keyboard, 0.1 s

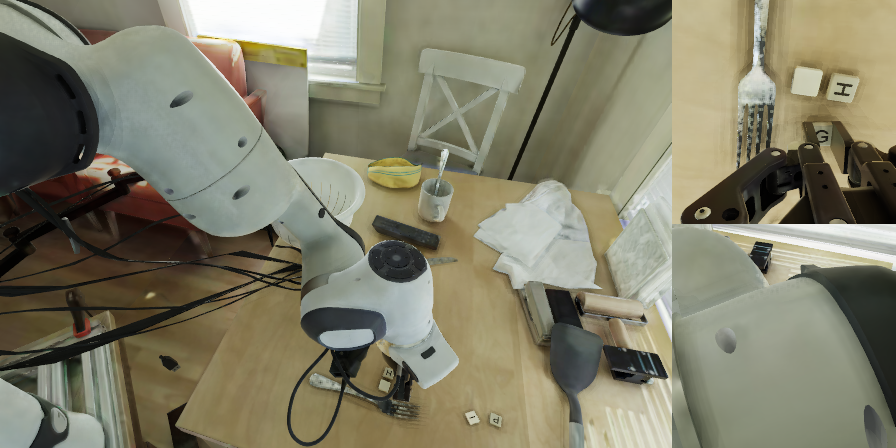R 123 663 261, 15 99 -4, 24 0 97, 17. Camera 683, -1 70 72, 100 1 0

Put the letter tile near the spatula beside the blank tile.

> x17
